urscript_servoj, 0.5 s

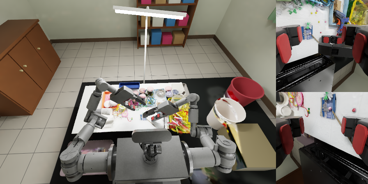R joints 143 -83 -87 -70 55 117 22, 427 -60 75, 0 71 -70, 1 -70 -71, 106. L joints -149 -97 116 -79 -56 104 -56, 502 30 175, 2 -63 -78, -1 -78 63, 106. Camera -127 54 1184, 62 -2 -79, -4 -100 -1
servoj([2.5039, -1.4532, -1.5223, -1.2273, 0.9611, 2.0364, 0.3788]) # right
rq_move(0) # right
servoj([-2.6022, -1.6986, 2.0282, -1.3760, -0.9720, 1.8139, -0.9816]) # left
rq_move(0) # left

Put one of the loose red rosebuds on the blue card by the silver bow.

rq_move(1) # right
servoj([-2.5678, -1.6990, 2.0763, -1.3603, -0.9917, 1.7146, -0.9659]) # left
